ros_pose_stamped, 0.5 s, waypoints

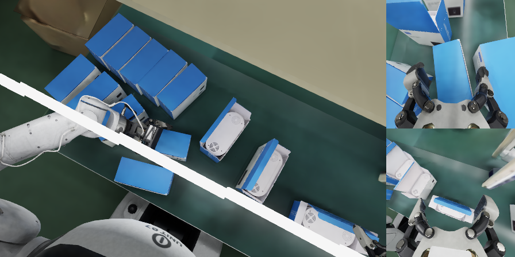R 352 -444 308, 74 34 -58, 39 -92 -4, 120. L 302 141 127, 17 -79 -59, -98 -10 -16, 108. Camera 239 -1 918, 19 10 -98, 46 -89 0
right_pose: {position: {x: 0.3516, y: -0.4435, z: 0.3081}, orientation: {x: -0.873, y: -0.171, z: -0.444, w: 0.108}}
right_gripper: {position: 0.1202}
left_pose: {position: {x: 0.3018, y: 0.1405, z: 0.1269}, orientation: {x: 0.635, y: -0.624, z: 0.382, w: 0.248}}
left_gripper: {position: 0.1083}

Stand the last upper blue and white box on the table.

left_pose: {position: {x: 0.2962, y: 0.1689, z: 0.1915}, orientation: {x: 0.634, y: -0.626, z: 0.381, w: 0.247}}
left_gripper: {position: 0.1200}
